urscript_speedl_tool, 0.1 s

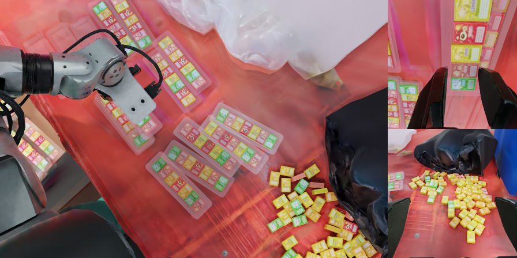R 73 762 -127, 72 32 61, 65 -2 -76, 82. L -140 888 246, -3 100 -1, -74 -3 -67, 28. Camera 933, 0 98 19, 100 0 0

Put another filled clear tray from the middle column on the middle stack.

speedl(in_tool([0.000, 0.000, 0.000, 0.00, 0.00, 0.00]), a=5) # right
rq_move(0) # right
speedl(in_tool([-0.008, 0.082, 0.025, 0.01, 0.00, 0.10]), a=5) # left
rq_move(255) # left
